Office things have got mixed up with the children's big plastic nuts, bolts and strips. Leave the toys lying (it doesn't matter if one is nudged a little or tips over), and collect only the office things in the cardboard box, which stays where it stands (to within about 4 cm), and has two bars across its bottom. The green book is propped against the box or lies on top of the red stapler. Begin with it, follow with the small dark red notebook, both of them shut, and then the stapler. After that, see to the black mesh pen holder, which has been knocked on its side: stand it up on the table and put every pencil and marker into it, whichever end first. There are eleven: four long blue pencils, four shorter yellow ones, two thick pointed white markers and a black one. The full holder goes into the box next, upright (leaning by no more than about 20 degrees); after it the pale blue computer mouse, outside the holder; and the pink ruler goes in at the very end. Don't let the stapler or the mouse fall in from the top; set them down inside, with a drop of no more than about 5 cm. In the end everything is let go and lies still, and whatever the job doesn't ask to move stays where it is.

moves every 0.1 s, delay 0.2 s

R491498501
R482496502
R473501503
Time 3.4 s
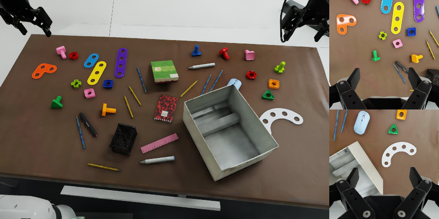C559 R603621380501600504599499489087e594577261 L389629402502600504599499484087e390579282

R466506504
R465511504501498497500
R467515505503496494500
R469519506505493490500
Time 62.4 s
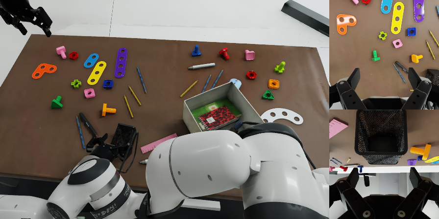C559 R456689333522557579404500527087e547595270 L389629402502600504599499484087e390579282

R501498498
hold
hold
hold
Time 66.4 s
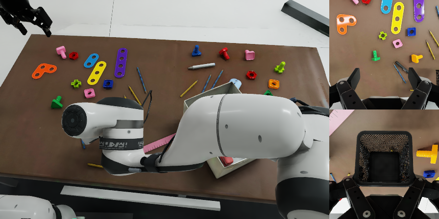C559 R463680347513588545403501526075e562589275 L389629402502600504599499484087e390579282

R502494484496497500490
R504495487496498500490
R505494491497498500490
R507494495
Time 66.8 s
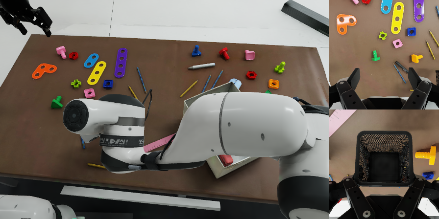C559 R462680345512590543403501524075e563588275 L389629402502600504599499484087e390579282

R507495497
R505497499
R502499500
hold
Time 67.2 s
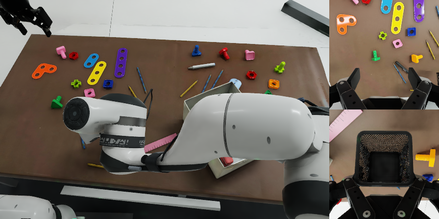C559 R463678343511590541403502523075e564587274 L389629402502600504599499484087e390579282

R498502500
R498502501
R498501501
R498501501
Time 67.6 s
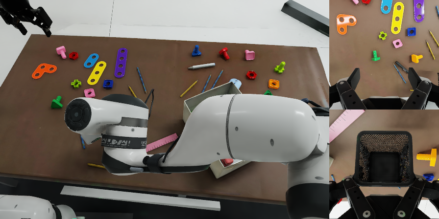C559 R464678343511590542403502523075e565586273 L389629402502600504599499484087e390579282

R498501501
R498501500
R498501500
R498501500
R504497509493500501490
R511494517485500503490
R517491527480499504490
R520490533477499505490
R520493533477499505490
R519497529475499504490
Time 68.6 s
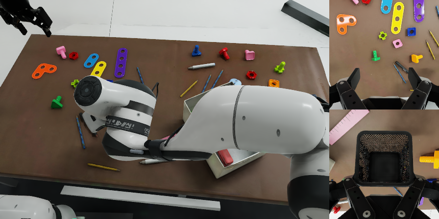C559 R468677347508596528403502522075e567587275 L389629402502600504599499484087e390579282

R516503526474498504490
R514506526473498504490
R513511526473498504490
R513514527472498505490
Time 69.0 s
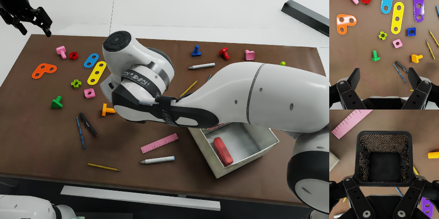C559 R477674357502600506402501521075e571589282 L389629402502600504599499484087e390579282

R511519525472498505490
R510523524472498505490
R507529519472499505490
R504534515471499505490
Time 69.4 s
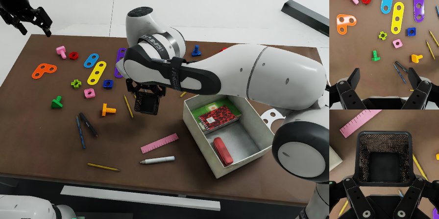C559 R484677365497598481402501519075e572598295 L389629402501600504599499484087e390579282

R500537509475499504490
R496537505480499503490
R493534501484499502490
R492527496488499500490
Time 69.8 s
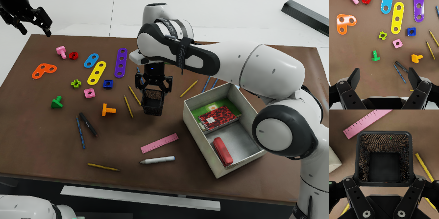C559 R488685370492590458402499518075e571613308 L389629402501600504599499484087e390579282

R494521495490499499490
R495517494492499499490
R497515494493499499490
R498513494494499498490
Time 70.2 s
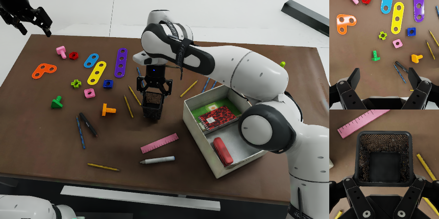C559 R486692371489585448402498517075e567625313 L389629402501600504599499484087e390579282

R499514494495499497490
R499515494496499497490
R499517493497499497490
R500515493497499497490
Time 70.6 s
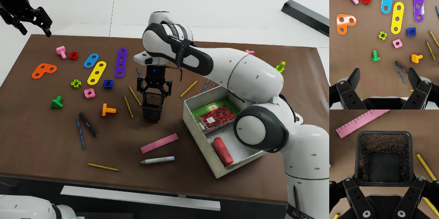C559 R486694371488583445402497518075e566629314 L389629402501600504599499484087e390579282

R500513493498499497490
R500511494498499497490
R500510494498499497490
R500510494498499497490
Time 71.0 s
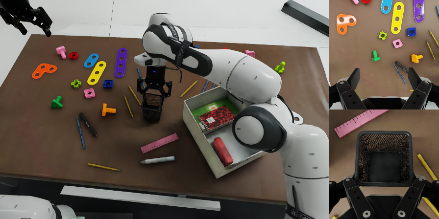C559 R486696371488582445402497517075e565630315 L389629402501600504599499484087e390579282

R500510494498499497490
R499509494498499497490
R499506495
R499502498
hold
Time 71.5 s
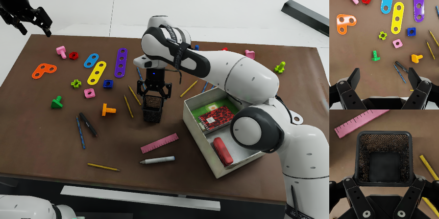C559 R486698370490582444401499516075e565631315 L389629402501600504599499484087e390579282

hold
hold
hold
hold
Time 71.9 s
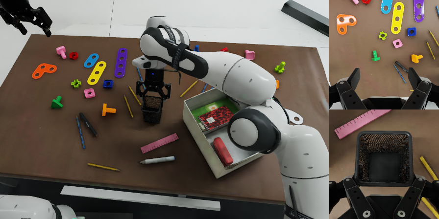C559 R486698369490582443401499516076e563632315 L389629402501600504599499484087e390579282

hold
R501502500500501499514
R501502500500501499512
R501502500500501499512
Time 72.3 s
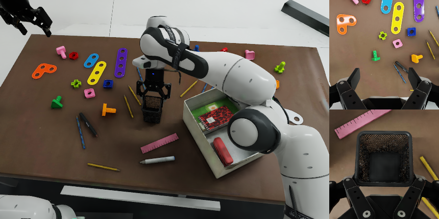C559 R486698370490582443401499516076e563632315 L389629402501600504599499484087e390579282

R500502500500501500510
R500487501
R500471502
R500456504501502500500
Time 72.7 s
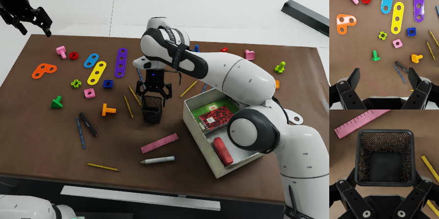C559 R486699370491581443401500516087e563633315 L389629402501600504599499484087e390579282

R499446504
R498452503501503500500
R500460508501508501500e499494498 L503503494
R504470513501514501500 L507506487
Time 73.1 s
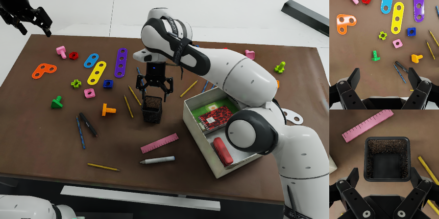C559 R487688371490582443402501518087e562633314 L389629402501600504599499484087e390579282

R514477518499518501500 L510515481
R522479523500519501500 L513522476
R528483523500519500500 L513526474499497500500
R529486522500519499500 L512527474497494499500
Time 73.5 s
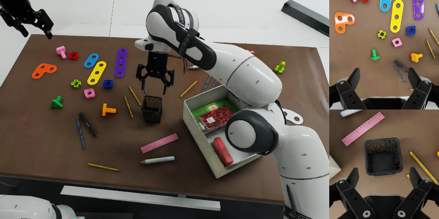C559 R488680376482582445405500531087e563632314 L390631400502600502599499483087e390579280

R528491519500519498500 L512528474494489498500
R526494518500519498500 L513529476492485497500
R525497517500519498500 L514531476490483496500
R526499517500519499500 L516532475488482495500
